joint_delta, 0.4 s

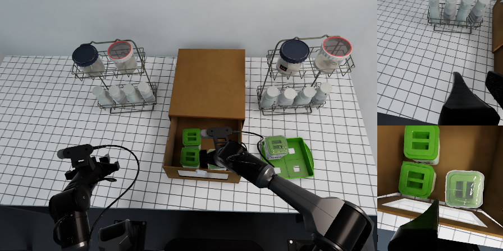R joints 54 97 -80 -10 59 49, 263 -2 155, 29 13 -95, 16 -98 -9, 87. L joints 20 41 -45 -8 55 10, 199 359 254, 68 19 -71, 27 -96 -1, 35. Camera 1 7 915, 44 12 -89, 10 -99 -9

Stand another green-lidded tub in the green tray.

R489585498493469501501 L500500500500500500499
